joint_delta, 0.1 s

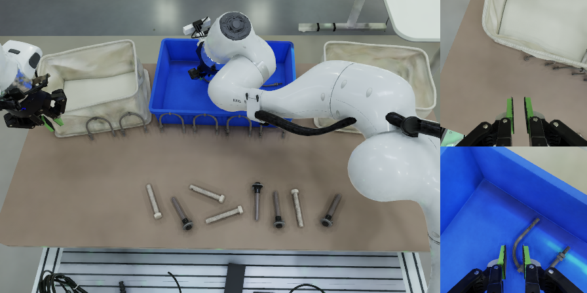R joints 15 54 29 -67 -34 143 19, 725 82 32, 41 28 -87, 55 -83 -1, 25. L joints -20 -31 19 -143 12 124 -38, 438 412 188, 20 1 -98, 48 -87 9, 17. Camera -1 0 853, 49 3 -87, 2 -100 -2

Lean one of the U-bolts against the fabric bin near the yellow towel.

R507512495512496503502501
